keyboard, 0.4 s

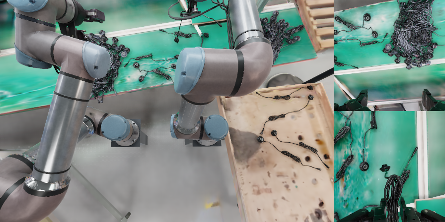R 123 735 693, -1 100 5, -15 -5 99, 24. L -289 543 480, 1 85 53, -100 2 -1, 88. Camera 986, 0 97 23, 100 0 0

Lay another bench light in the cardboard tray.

R> d20 s17 x24
